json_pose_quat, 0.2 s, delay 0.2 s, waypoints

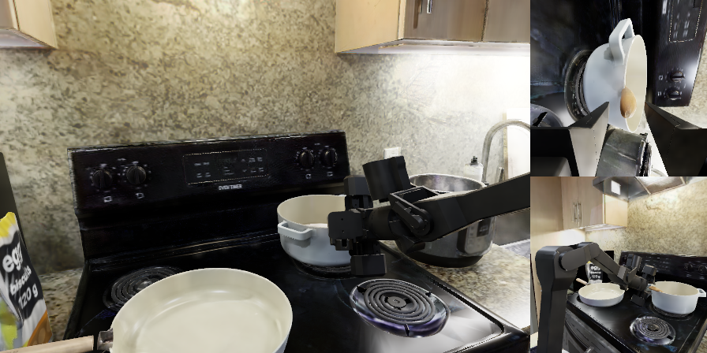R 516 -9 134, 89 -18 -41, 39 -17 91, 41. Camera 10 430 417, 87 -43 -26, -45 -89 -2
{"arm": {"position": [0.516, -0.009, 0.134], "rotation": [0.405, 0.674, 0.502, 0.360], "gripper": 0.041}}

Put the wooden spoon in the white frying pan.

{"arm": {"position": [0.523, -0.011, 0.131], "rotation": [0.402, 0.669, 0.510, 0.362], "gripper": 0.043}}
